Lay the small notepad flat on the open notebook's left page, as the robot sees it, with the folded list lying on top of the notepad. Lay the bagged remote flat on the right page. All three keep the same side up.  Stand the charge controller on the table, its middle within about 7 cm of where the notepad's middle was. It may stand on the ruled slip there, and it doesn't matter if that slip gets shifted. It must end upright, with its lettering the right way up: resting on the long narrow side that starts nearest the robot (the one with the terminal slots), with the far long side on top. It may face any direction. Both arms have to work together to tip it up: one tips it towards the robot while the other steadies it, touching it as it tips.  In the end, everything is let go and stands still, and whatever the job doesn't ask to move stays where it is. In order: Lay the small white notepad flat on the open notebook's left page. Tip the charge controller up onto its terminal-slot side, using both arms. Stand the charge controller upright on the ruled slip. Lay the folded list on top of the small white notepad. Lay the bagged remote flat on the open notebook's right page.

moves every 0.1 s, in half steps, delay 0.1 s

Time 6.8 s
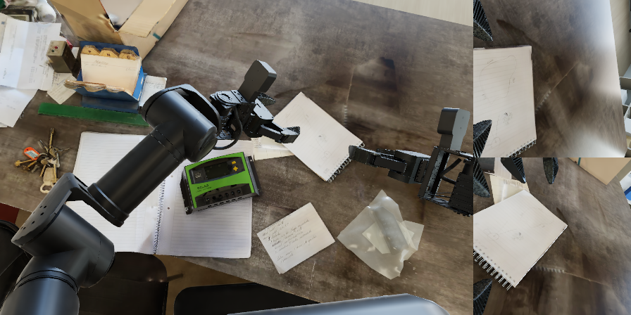C570 R569681322452567556585550513095e625624210 L536687346572561533553483417095e440627260

R504510490e546442510
R502508490e541440514
R500506492e537438518
R502508492e535438522
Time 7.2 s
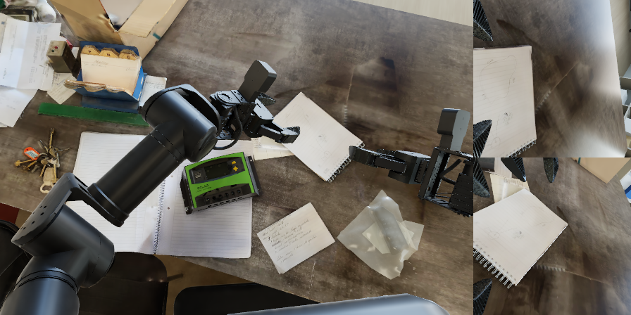C570 R569682322452568556586550512095e634612213 L536687346572561533553483417095e440627260

R502506492e531436525
R500504494e527436529
R500502496e523436533
Re518438537
